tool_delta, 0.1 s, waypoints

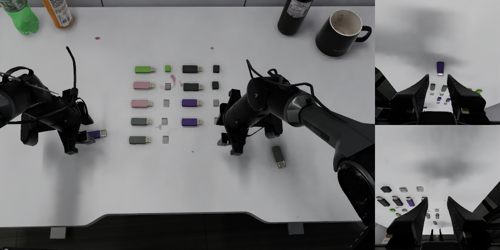R 98 795 297, -28 96 0, -1 0 -100, 42. L -215 806 302, 32 95 3, -16 2 99, 41. Camera 852, 2 93 37, 100 -2 0

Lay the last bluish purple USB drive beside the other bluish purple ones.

R509499496501501499501 L506504498498498499501
